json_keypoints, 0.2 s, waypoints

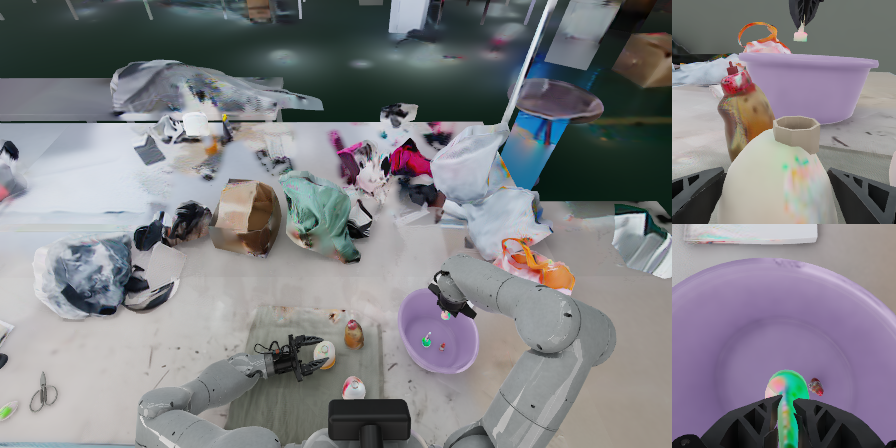R 443 -292 193, 15 -14 -98, -69 -72 0, 9. L 374 95 67, 28 -96 -7, -96 -28 0, 56. Camera -76 46 1174, 67 1 -74, 0 -100 0
{"right": {"points": [425.8, -274.2, 310.7, 453.5, -281.0, 193.3, 433.3, -302.1, 193.3]}, "left": {"points": [340.5, 209.6, 75.8, 337.7, 84.1, 67.4, 410.2, 105.2, 67.6]}}

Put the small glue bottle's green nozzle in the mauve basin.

{"right": {"points": [425.9, -275.5, 309.7, 450.6, -286.2, 192.3, 436.7, -300.6, 192.4]}, "left": {"points": [340.8, 210.1, 76.4, 356.9, 90.3, 66.7, 389.8, 99.6, 66.7]}}
